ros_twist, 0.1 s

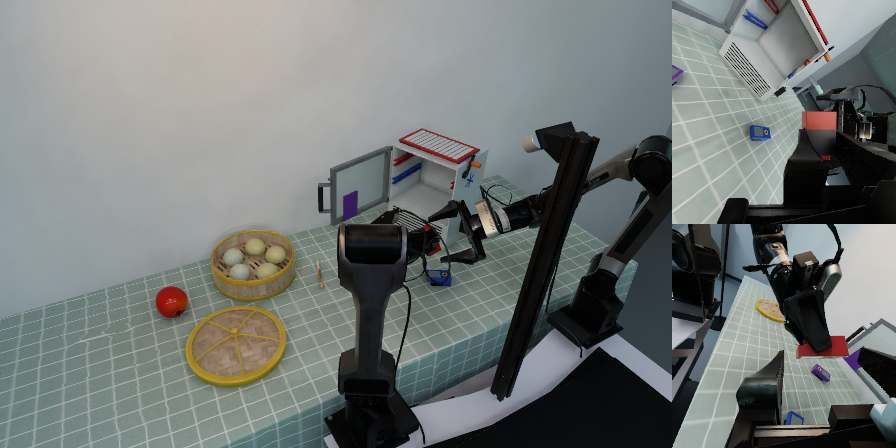R 224 -20 191, 33 90 -27, 86 -18 47, 97. L 234 12 189, 35 -89 -28, -50 -43 75, 34. Camera -441 580 841, 73 -37 -58, -45 -89 0

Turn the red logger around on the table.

right_twist: {linear: {x: 0.011, y: 0.025, z: -0.007}, angular: {x: 0.00, y: 0.00, z: 0.00}}
right_gripper: {position: 0.098}
left_twist: {linear: {x: 0.000, y: 0.000, z: 0.000}, angular: {x: 0.00, y: 0.00, z: 0.00}}
left_gripper: {position: 0.000}
